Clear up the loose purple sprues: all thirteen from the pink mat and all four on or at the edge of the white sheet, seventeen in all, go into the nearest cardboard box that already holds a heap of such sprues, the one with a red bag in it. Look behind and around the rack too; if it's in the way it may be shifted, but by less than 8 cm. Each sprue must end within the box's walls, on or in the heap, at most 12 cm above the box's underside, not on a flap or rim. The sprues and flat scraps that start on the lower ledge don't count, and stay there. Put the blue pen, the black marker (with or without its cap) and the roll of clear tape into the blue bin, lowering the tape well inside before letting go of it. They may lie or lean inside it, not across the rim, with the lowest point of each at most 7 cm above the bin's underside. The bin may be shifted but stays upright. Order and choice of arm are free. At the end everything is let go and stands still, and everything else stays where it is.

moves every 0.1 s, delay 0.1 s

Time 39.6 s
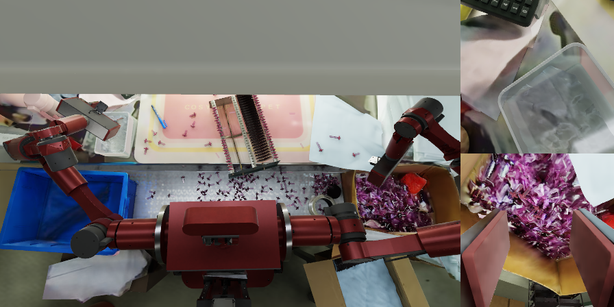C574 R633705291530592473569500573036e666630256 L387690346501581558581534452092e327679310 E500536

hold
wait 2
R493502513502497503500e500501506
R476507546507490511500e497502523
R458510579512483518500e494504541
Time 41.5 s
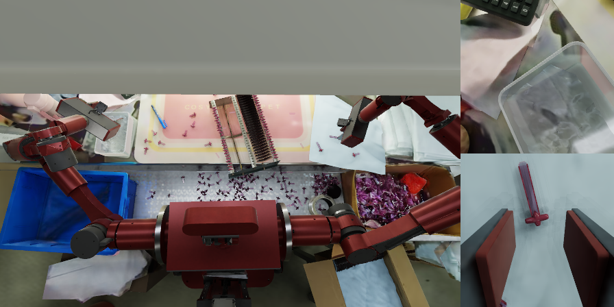C574 R608713333500600500541500591029e663635279 L387690346501581558581534452092e327679310 E500536

R501507499
R501507500
R500510500
R500508499
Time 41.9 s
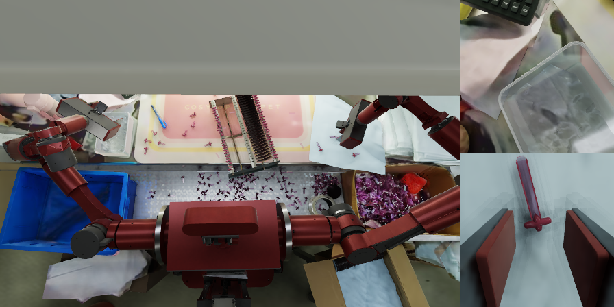C574 R608717333500600500541500591029e664637280 L387690346501581558581534452092e327679310 E500536

R500506500
R500505500
R500503500501500500484
R500501500501500500484
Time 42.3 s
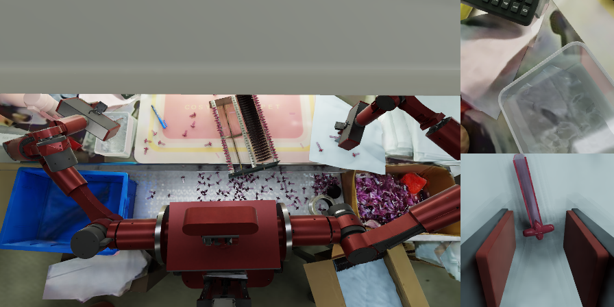C574 R608719333500600500541500591023e664637280 L387690346501581558581534452092e327679310 E500536

R500500500500500500495
hold
hold
R500494500500500500490
R500488500
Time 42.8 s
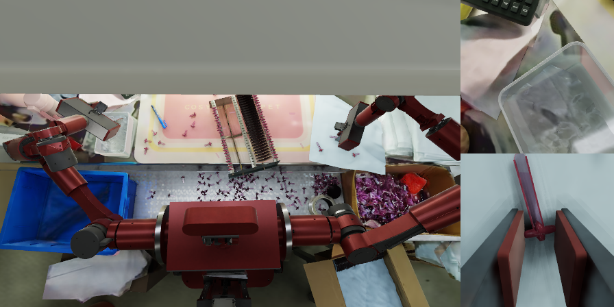C574 R608719333500600500541500591017e664637280 L387690346501581558581534452092e327679310 E500536

R500489500
R500488500
R500486500
R500489500
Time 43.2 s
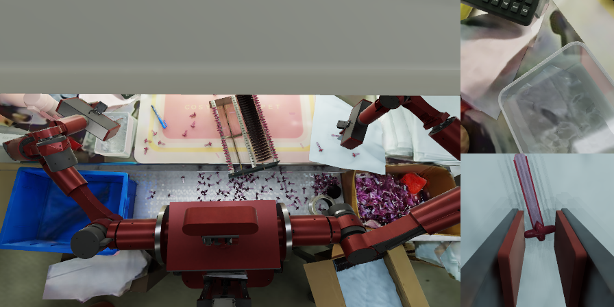C574 R608714333500600500541500591017e664636279 L387690346501581558581534452092e327679310 E500536

R500495500
hold
hold
hold
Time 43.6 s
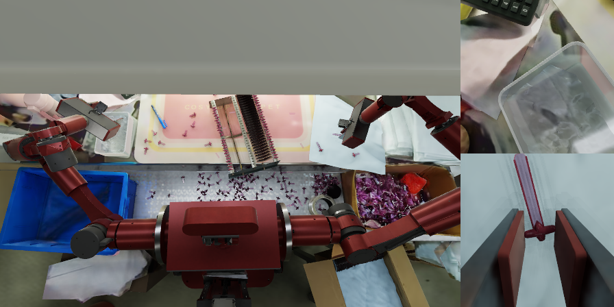C574 R608712333500600500541500591017e665636277 L387690346501581558581534452092e327679310 E500536

R504496488499502500490e506503491
R515489455498507500490e520512467
R527487421497512499490e535528442
R533493405498513498490e539546432
R534504408500512497490e536559437
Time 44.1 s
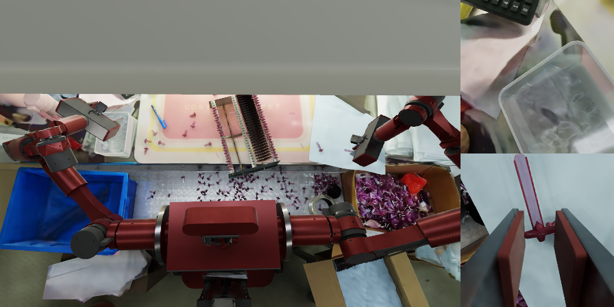C574 R617708309502600497553502585017e673644263 L387690346501581558581534452092e327679310 E500536

R528511428502509496490e526559453
R517511458502505497490e514540475
R507505485e505517490
R501501498
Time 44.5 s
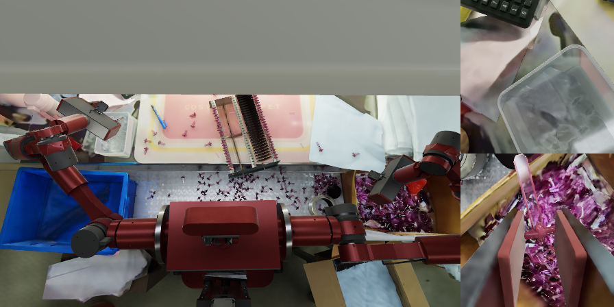C574 R628712282506600498563498578017e684664244 L388690347501581558581534451092e328679310 E500536

hold
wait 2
R513517493499508498490e505518494
R536556477494524493490e512558482
R541582464491533491490e512587478
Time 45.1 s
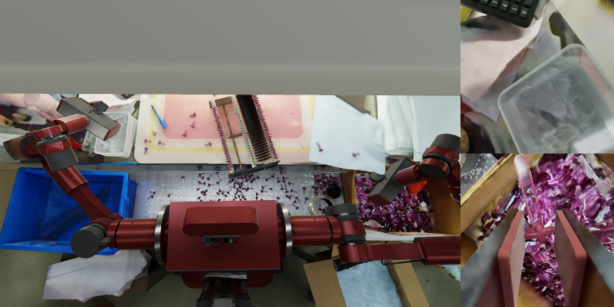C574 R633718280509599495571497570017e685670242 L388690347501581558581534451092e327679310 E500536

R524566469493524494490e505575483
R506528487497509498490e500534493
R500506498
hold
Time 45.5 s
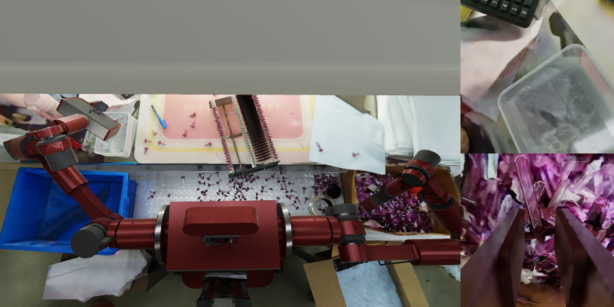C574 R642739270514598483588495548017e688693236 L388690347501581558581534451092e327679310 E500536

hold
hold
hold
R500499500500500500519
R500498500500500500519
